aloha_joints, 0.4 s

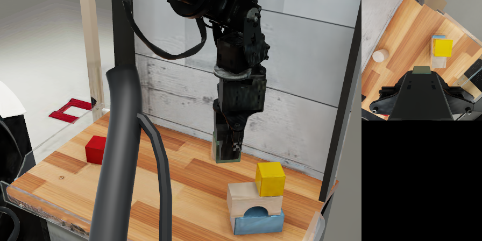R joints -15 10 21 2 60 38, 296 -83 106, 2 1 -100, -83 -56 -2, 28. Camera -136 -258 436, 74 40 -54, 48 -88 0
[-0.263, 0.170, 0.367, 0.039, 1.041, 0.670, 0.51]

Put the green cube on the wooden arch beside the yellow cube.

[-0.360, 0.144, 0.412, 0.035, 1.044, 0.583, 0.30]
